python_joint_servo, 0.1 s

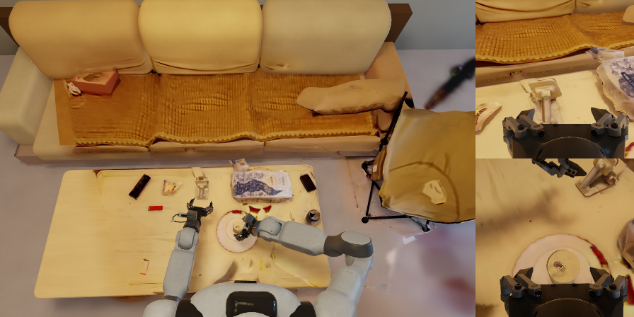R joints -13 57 -68 86 57 -30 1, 404 14 118, 23 45 -86, 88 -47 0, 90. L joints 67 -80 -23 -80 -7 20 2, 540 200 136, 80 -13 -59, -16 -99 0, 90. Camera 66 31 1598, 44 -1 -90, 1 -100 1
right.servo_j([-0.225, 0.999, -1.192, 1.503, 0.987, -0.517, 0.017])
right.gripper.move(0.090)
left.servo_j([1.161, -1.394, -0.404, -1.404, -0.126, 0.347, 0.038])
left.gripper.move(0.090)

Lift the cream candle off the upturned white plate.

right.servo_j([-0.201, 1.011, -1.226, 1.493, 1.008, -0.501, 0.027])
